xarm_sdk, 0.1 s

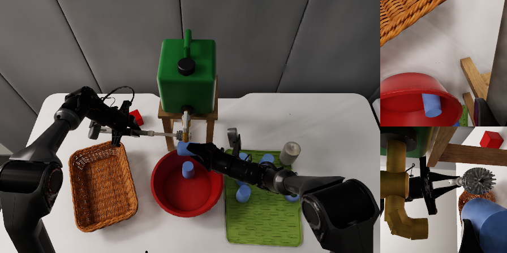R 359 0 191, 44 88 -19, -2 -20 -98, 38. L 435 186 159, 12 -43 -90, 97 -12 19, 14. Camera -6 -23 896, 54 4 -84, 5 -100 -2
right.set_servo_cartesian([358.6, 0.0, 191.5, -101.0, -3.9, -26.1])
right.set_gripper_position(326)
left.set_servo_cartesian([434.6, 185.9, 159.4, 168.3, 23.7, 78.1])
left.set_gripper_position(122)

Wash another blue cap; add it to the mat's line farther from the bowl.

right.set_gripper_position(0)
left.set_servo_cartesian([427.3, 173.3, 161.1, 169.2, 23.8, 77.6])
left.set_gripper_position(0)
